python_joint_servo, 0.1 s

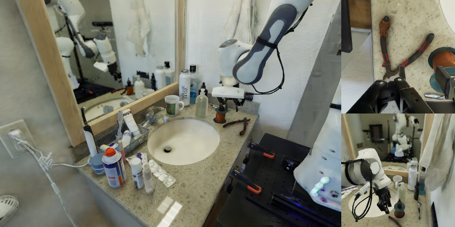R joints 7 4 -28 -150 -36 152 88, 393 -190 120, -7 -30 -95, 97 18 -13, 48. Camera 115 596 524, 59 -65 -48, -75 -66 -2
arm.servo_j([0.126, 0.074, -0.491, -2.615, -0.620, 2.648, 1.532])
arm.gripper.move(0.048)

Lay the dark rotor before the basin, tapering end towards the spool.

arm.servo_j([0.229, 0.093, -0.486, -2.559, -0.925, 2.528, 1.969])
arm.gripper.move(0.054)
